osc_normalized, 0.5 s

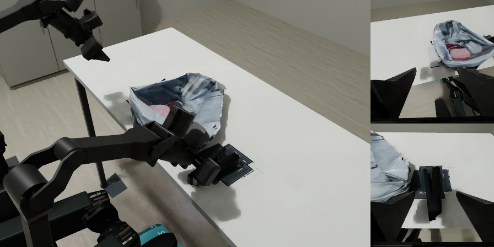R 477 -197 76, 73 1 -69, 1 -100 1, 86. L 425 275 217, 62 -13 -77, -19 -98 1, 86. Camera 58 -688 742, 45 62 -64, 81 -59 0

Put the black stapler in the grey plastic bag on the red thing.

[0.023, 0.037, -0.021, -0.007, -0.020, 0.007, -1.00, -0.024, 0.039, 0.014, -0.004, 0.008, -0.016, -1.00]
